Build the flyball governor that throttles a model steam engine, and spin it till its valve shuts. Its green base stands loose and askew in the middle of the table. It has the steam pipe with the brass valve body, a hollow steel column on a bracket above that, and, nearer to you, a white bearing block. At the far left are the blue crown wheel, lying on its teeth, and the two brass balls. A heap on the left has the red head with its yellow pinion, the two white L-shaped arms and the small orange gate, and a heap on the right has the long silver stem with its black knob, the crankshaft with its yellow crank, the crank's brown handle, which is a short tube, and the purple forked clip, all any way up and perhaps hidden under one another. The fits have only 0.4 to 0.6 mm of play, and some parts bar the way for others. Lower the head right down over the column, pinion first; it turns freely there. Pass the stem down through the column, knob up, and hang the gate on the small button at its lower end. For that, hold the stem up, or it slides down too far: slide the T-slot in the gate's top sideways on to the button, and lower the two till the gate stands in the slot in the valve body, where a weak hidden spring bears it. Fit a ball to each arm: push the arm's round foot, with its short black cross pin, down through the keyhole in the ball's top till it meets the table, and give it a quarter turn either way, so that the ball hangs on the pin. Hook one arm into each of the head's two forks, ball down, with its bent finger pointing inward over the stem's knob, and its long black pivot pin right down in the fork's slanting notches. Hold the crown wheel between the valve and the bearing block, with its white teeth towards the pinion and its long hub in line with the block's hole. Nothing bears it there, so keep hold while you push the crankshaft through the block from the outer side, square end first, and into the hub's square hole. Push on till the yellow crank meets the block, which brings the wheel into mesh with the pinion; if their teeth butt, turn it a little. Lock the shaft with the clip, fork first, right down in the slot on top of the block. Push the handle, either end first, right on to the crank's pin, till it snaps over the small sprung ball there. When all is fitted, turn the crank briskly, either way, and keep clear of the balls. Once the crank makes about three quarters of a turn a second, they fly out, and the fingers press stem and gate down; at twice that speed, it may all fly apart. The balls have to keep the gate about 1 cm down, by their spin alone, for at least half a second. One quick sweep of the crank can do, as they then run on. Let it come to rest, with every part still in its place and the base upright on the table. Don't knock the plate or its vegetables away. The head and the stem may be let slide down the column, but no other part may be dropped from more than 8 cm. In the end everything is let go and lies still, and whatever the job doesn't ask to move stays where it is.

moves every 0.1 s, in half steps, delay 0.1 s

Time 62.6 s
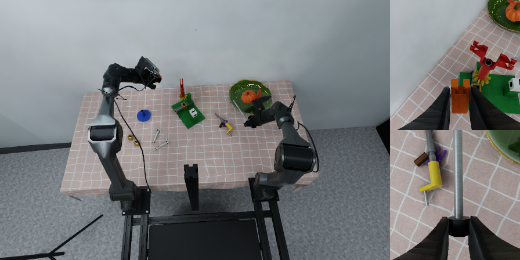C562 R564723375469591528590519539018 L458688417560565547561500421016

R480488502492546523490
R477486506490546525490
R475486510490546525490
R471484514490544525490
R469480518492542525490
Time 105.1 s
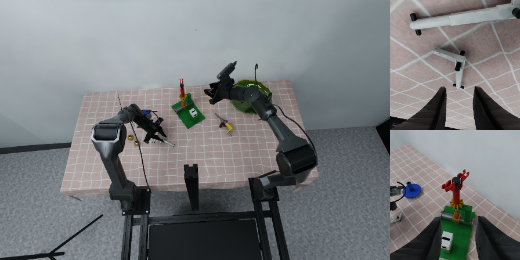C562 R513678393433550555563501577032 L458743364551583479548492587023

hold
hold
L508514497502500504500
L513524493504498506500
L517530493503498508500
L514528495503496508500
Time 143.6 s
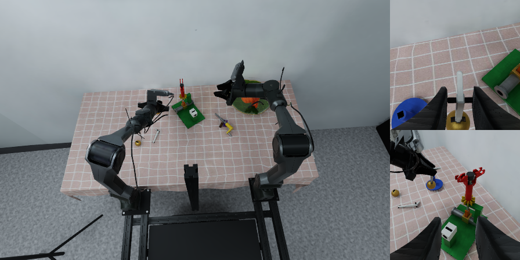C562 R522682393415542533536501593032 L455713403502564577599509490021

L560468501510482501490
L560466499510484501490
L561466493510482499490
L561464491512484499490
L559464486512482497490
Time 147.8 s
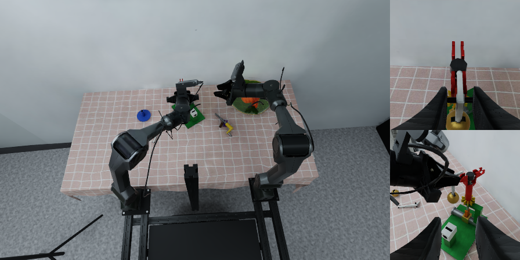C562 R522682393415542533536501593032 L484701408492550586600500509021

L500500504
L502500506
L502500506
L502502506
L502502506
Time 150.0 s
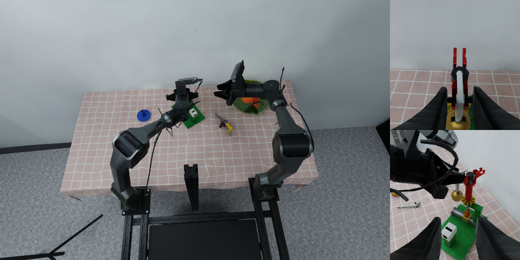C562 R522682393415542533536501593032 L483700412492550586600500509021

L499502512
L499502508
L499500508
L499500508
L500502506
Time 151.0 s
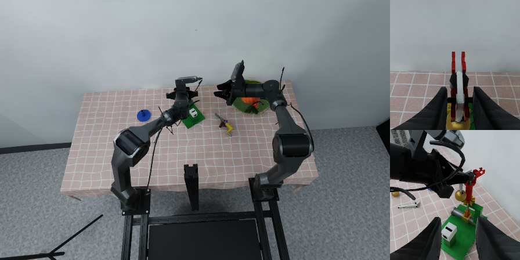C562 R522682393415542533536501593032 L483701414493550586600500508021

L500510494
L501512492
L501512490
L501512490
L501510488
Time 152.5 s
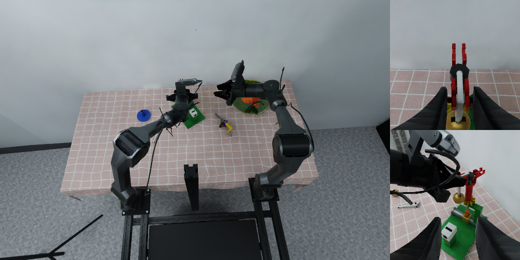C562 R522682393415542533536501593032 L483703412494550586600500507021

L498500498500500500514
L498500498500500500513
L500500500500500500511
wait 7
L498478474500498502500
L496456448498498504500
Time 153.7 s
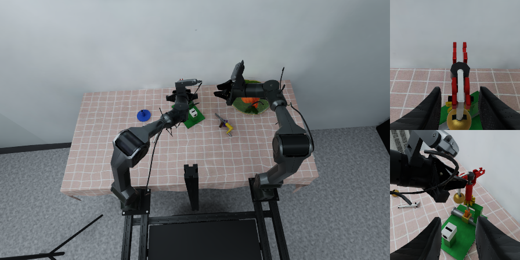C562 R522682393415542533536501593032 L483703411494550586600500507032

L470476442487496511500
L444508450477494518500
L427544462468492524500
L418560472464492523500
L416562475462494521500
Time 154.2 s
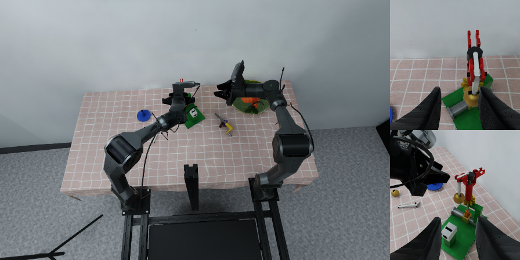C562 R522682393415542533536501593032 L476702402487559579599511509032

L420562476462496519500
L424562472461498517500
L426564468461498517500
L429564462459502513500
L431564459457502511500
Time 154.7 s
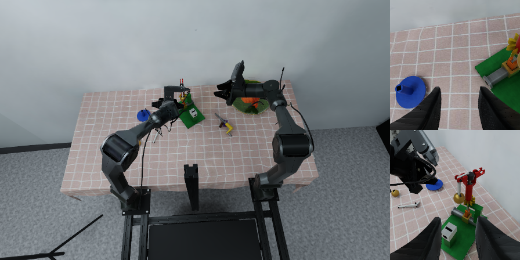C562 R522682393415542533536501593032 L461713397478575562597524505032

L435564453455506507500
L440562449454508504500
L444562444452512498500
L450562440452514494500
L459558437453516488500
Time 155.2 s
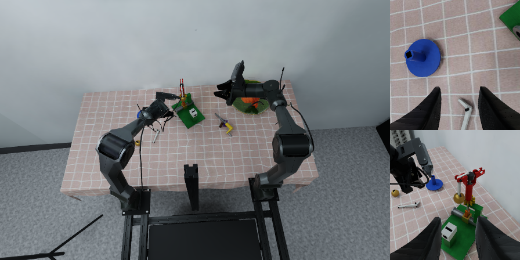C562 R522682393415542533536501593032 L449724388479590537596526491032

L467554435455518485500
L477546438460522477500
L486540441462524471500
L496538448471524464500
L503536456477522464500
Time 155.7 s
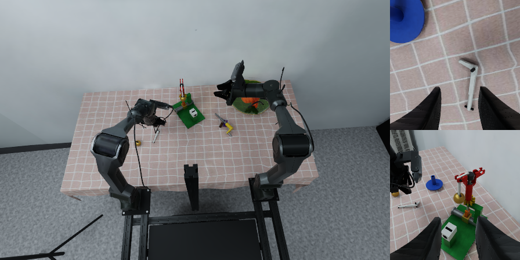C562 R522682393415542533536501593032 L444733377497599513596507473032

L506528470484516471500
L507526485491510483500
L505528490495504492500
L503532492494500496500
L500534496
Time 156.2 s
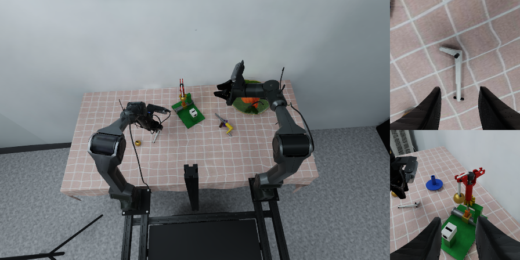C562 R522682393415542533536501593032 L445736373509599506593494465032

L502532500
L500532500500498496500
L502530500
L500524500
L500518500
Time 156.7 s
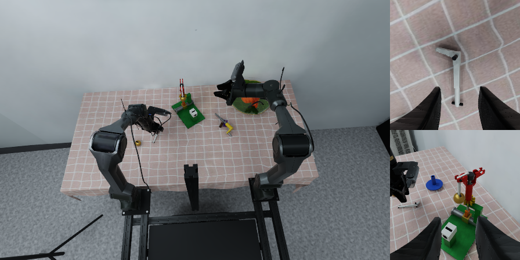C562 R522682393415542533536501593032 L446740373510599506593492465032

L498514500
L498514498
L498514498
L498514498
L498510500
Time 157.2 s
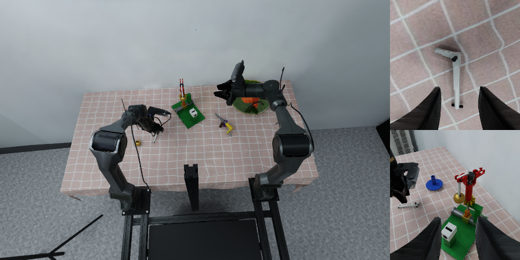C562 R522682393415542533536501593032 L446742373511599506593492465032

L498506500
hold
hold
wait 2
L502516502500500500491
L504528502500500500491
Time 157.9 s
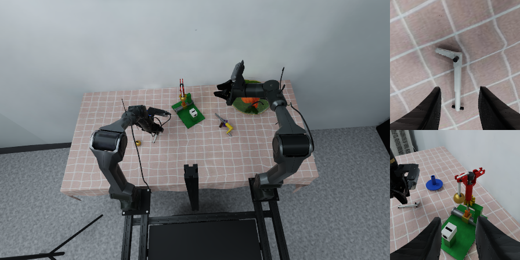C562 R522682393415542533536501593032 L446743373511599506594492466030

L504534502502500498494
L506530502
L506518504
L504514504
L504514502
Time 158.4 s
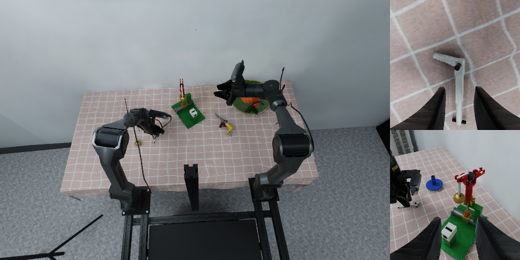C562 R522682393415542533536501593032 L446748374512599507594491466024

L504516500
L506518500
L506518500
L506512500
L504506500
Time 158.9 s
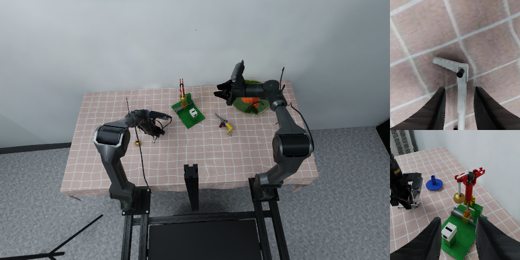C562 R522682393415542533536501593032 L446752374512599507594491467024

L504502500
hold
hold
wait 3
L502500500500502500475
L502500500500500500475
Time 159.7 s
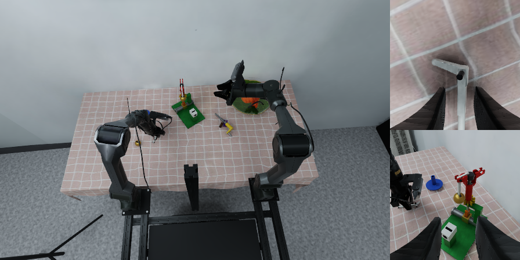C562 R522682393415542533536501593032 L446752374512599507594491466018

L502500500500500500489
L500500500500500500493
L500500500500500500493
L500500500500500500493
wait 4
L498486500
L496470500
L496452498
L496434500
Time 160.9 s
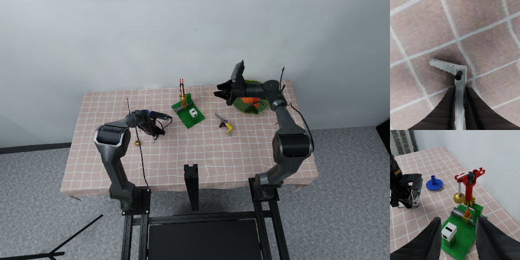C562 R522682393415542533536501593032 L447750374512599506593491465007

L494426502
L492424501
L492446501
L492466501
L492482501
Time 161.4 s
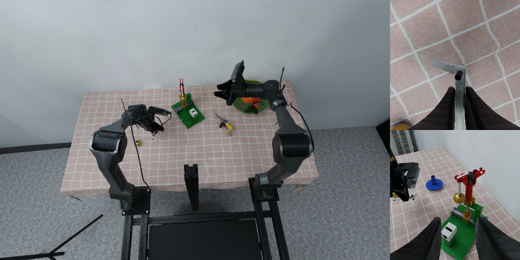C562 R522682393415542533536501593032 L447740374513599506593491464007

L492484503
L492484503
L494488504
L496492502
hold
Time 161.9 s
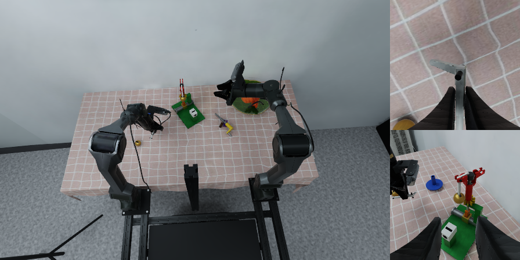C562 R522682393415542533536501593032 L446739374512599507593491465007

hold
hold
hold
L494506504501498512493
L485510507502496524493
L481514511503496534493
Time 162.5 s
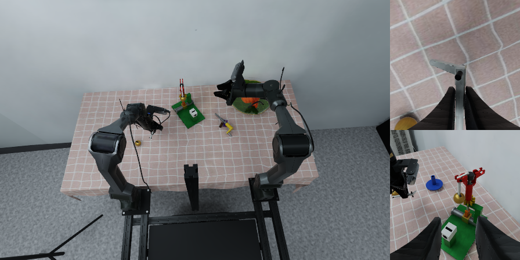C562 R522682393415542533536501593032 L444738374507599507594496467007

L481518511503498536493
L489518507502458520493
L496514502504418504493
L502510500507388490493
L504510498509376487493
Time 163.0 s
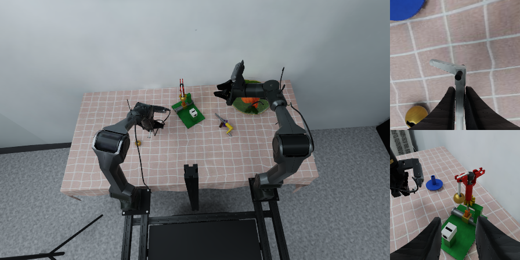C562 R522682393415542533536501593032 L441739376491599509600508503007

L504510498509374487493
L504510498509374487493
L504510496509376487493
L504510496507376487493
L504512494507376487493
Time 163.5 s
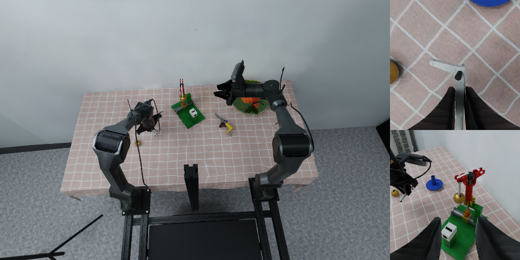C562 R522682393415542533536501593032 L441739376492599510559496580007

L504512494507374487493
L504530494505416490493
L504544496500458496493
L506552496498490500493
L506542494
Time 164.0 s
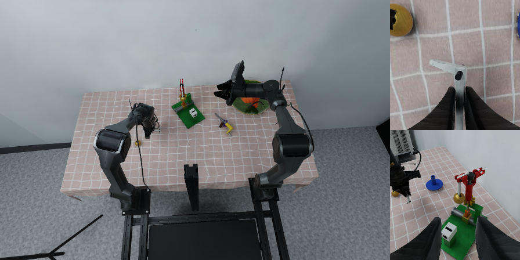C562 R522682393415542533536501593032 L441743376492599510508491599007

L506538494
L504536494
L504536494
L504536494
L505530492
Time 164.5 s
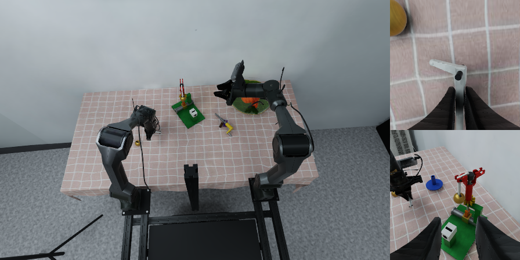C562 R522682393415542533536501593032 L442747376492599510507491599007

L505530492
L505530492
L505532492
L505526492
L505522492
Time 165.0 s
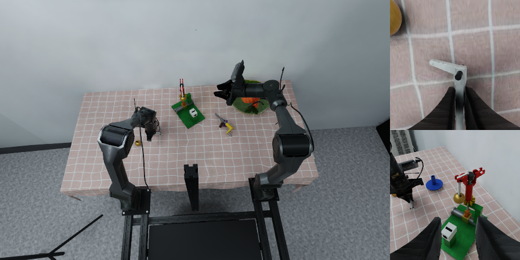C562 R522682393415542533536501593032 L442750376491599510507491599007

L505518492
L505516492
L505516490
L505516490
L505514492
L502508496
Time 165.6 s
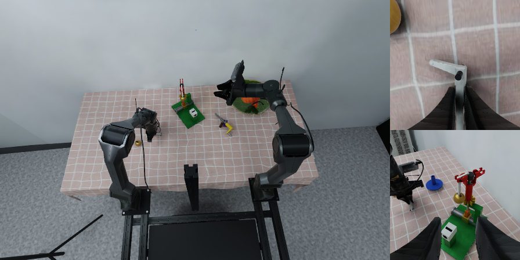C562 R522682393415542533536501593032 L442751375491599509508492599007

hold
hold
hold
L500500500500500500517
L500500500500500500517
L500500500500500500513
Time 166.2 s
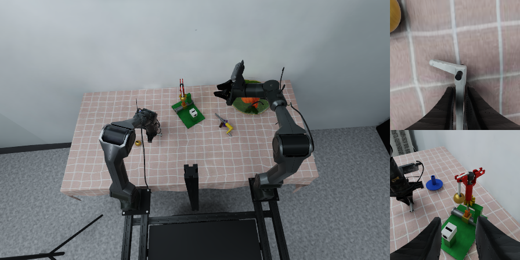C562 R522682393415542533536501593032 L442752375491599509508492599022

hold
hold
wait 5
L498464494496500498500
L497426488492500495500
L488430477481500485500
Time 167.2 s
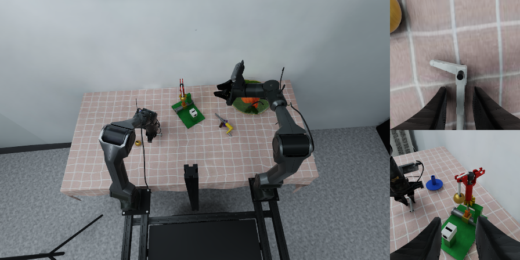C562 R522682393415542533536501593032 L442749374491599508509493599022

L478450468472500476500
L474480468471500466500
L478492470473502458500
L487494481480502452500
L493492489484502449500
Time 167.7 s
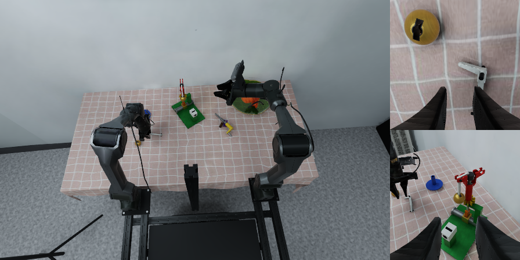C562 R522682393415542533536501593032 L437744369513599490509509599022

L496486500492502447500
L497482508500504448500
L499476518508502448500
L496470524514502447500
L496470532522500450500
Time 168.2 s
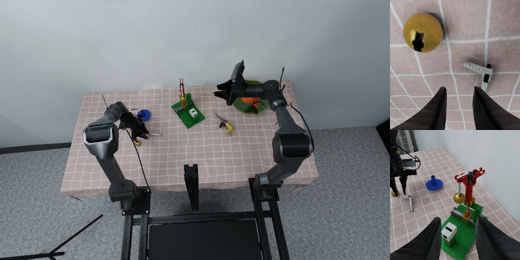C562 R522682393415542533536501593032 L436743370545589489511507599022

L497470534526498452500
L500476528521500467500
L509488519514500479500
L513498511507500488500
L515502507505500490500
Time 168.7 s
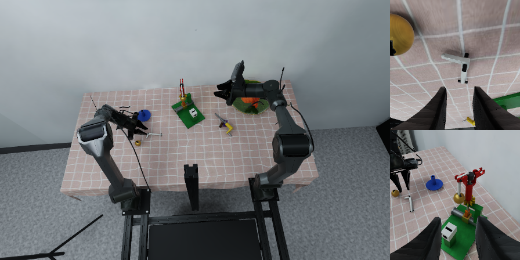C562 R522682393415542533536501593032 L436741374562579498510494599022

L516506505505500492500
L513508507504500494500
L513510507504500494500
L513508507
L512504505
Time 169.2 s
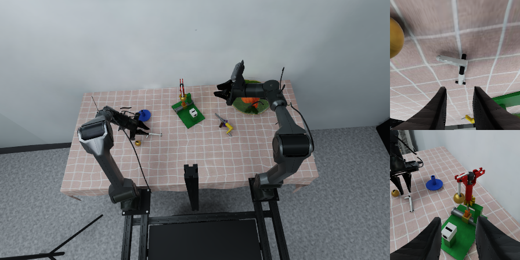C562 R522682393415542533536501593032 L437743374564577499510493599022

L508500505
L506496504
L504496504
L504496504
L504496502
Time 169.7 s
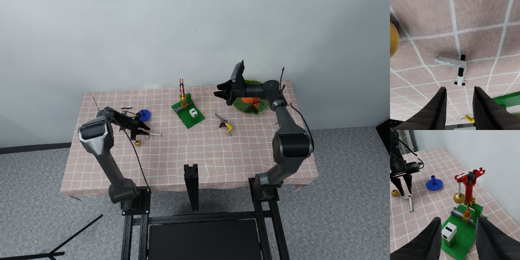C562 R522682393415542533536501593032 L438743375564577500510492599022

hold
hold
hold
hold
L510512499500498504500
L516522499499498508500
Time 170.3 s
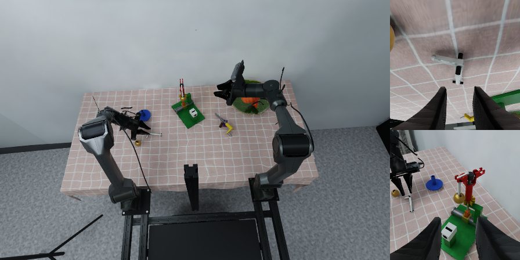C562 R522682393415542533536501593032 L439743375564576500510491599022

L520526502499498510500
L516524505501496510500
L512522505500496506500
L510520505
L508518505
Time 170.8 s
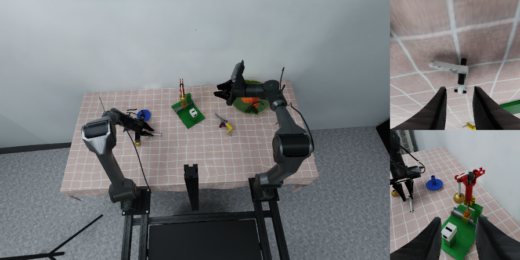C562 R522682393415542533536501593032 L442748375561579500511491599022

L508516505
L508516503
L508512503
L504508502
L500506502
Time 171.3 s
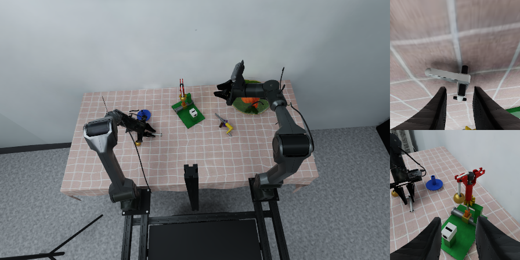C562 R522682393415542533536501593032 L444750375561579500509492599022

L498504502
L498504502
hold
hold
hold
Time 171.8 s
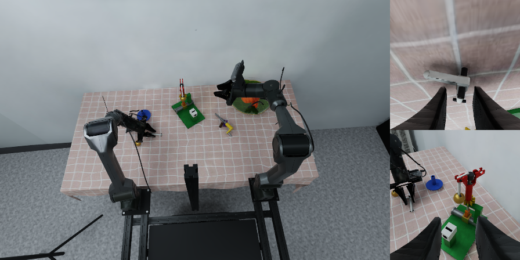C562 R522682393415542533536501593032 L444751375561580501509492599022

hold
L500500500502500500477
L500500500502500500477
L500498500500500500490
L500498500500500500493
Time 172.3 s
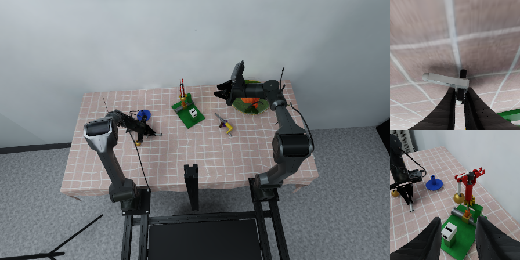C562 R522682393415542533536501593032 L444751375561580501509492599007

L500498500500500502493
L500498500500500502493
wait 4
L492486501
L484474501
L484452501
